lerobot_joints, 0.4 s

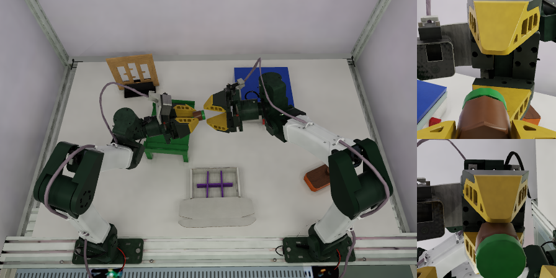R joints 24 95 62 15 -65 83, 317 7 243, -1 99 -14, -17 -14 -98, 53. L joints -18 96 38 71 61 -23, 315 51 230, 18 -98 11, -97 -15 20, 29. Camera -168 6 954, 50 0 -87, -1 -100 -1
{"right_j1.pos": 24.5, "right_j2.pos": 95.3, "right_j3.pos": 61.6, "right_j4.pos": 15.3, "right_j5.pos": -64.7, "right_j6.pos": 83.3, "right_grip.pos": 57, "left_j1.pos": -18.0, "left_j2.pos": 96.3, "left_j3.pos": 37.8, "left_j4.pos": 71.0, "left_j5.pos": 61.3, "left_j6.pos": -22.6, "left_grip.pos": 31}

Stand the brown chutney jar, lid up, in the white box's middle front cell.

{"right_j1.pos": 26.7, "right_j2.pos": 97.1, "right_j3.pos": 62.1, "right_j4.pos": 17.3, "right_j5.pos": -61.9, "right_j6.pos": 85.1, "right_grip.pos": 58, "left_j1.pos": -18.0, "left_j2.pos": 96.3, "left_j3.pos": 37.8, "left_j4.pos": 71.0, "left_j5.pos": 61.3, "left_j6.pos": -22.6, "left_grip.pos": 25}
